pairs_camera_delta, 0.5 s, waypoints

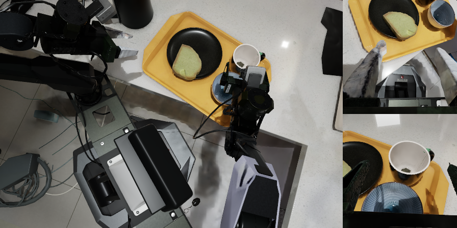R 217 -127 695, 22 -83 52, 97 22 -6, 100. L -113 -185 616, 73 -16 66, 53 74 -41, 65. Camera 812, 0 -20 -98

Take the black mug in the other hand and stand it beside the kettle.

R: position x=+1 y=+17 z=+19 rotation rx=-0.1 ry=+0.0 rz=+1.2 grip=+1 | L: position x=+0 y=+0 z=+0 rotation rx=+0.0 ry=+0.0 rz=-0.1 grip=-1
